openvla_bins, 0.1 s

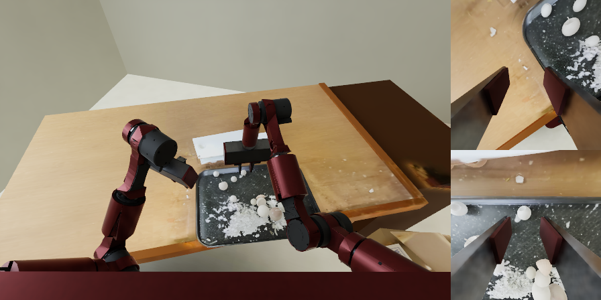R 74 69 802, 0 58 81, 99 -9 7, 35. L -144 102 703, 15 48 86, 87 35 -35, 43. Base. Head 0 50. Camera 718, 0 -65 -76

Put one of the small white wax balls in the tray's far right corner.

127 131 133 127 128 128 92 128 128 128 128 128 128 114 128 128 128 128 128
